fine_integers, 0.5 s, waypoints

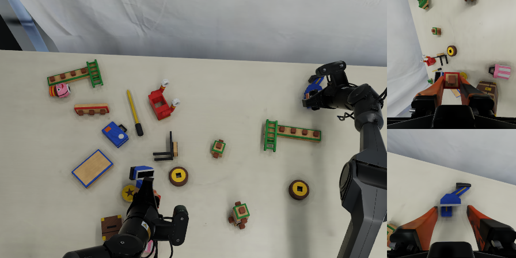R 594 -380 52, 57 18 -80, 31 -95 1, 67. L 231 67 144, 66 -6 -75, -73 14 -66, 31. Camera -17 -42 989, 46 2 -89, 4 -100 0
59384,-38023,5162,-28568,-4630,-9505,6671,23108,6731,14365,-16487,19360,-6886,3103

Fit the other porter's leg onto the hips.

60892,-37434,3349,-28544,-4653,-9632,6784,23112,6735,14374,-16473,19368,-6903,0
